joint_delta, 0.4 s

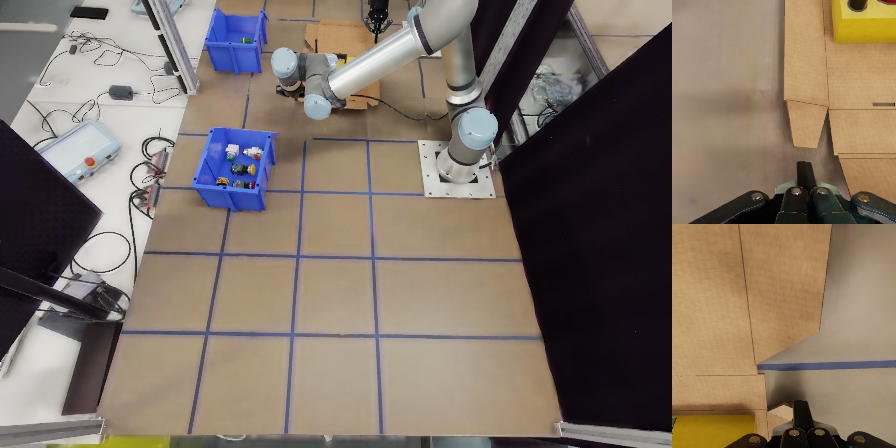R joints 54 -116 152 -109 -66 52, 268 -264 66, 1 50 -86, -100 4 0, 0. L joints -90 -116 -102 -54 61 93, 590 107 80, -2 -49 -87, -100 4 0, 0. Camera 465 1133 1020, -3 -46 -89, -100 -1 3

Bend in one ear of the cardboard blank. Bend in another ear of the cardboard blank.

R502511506483500502501 L495471490541500494499
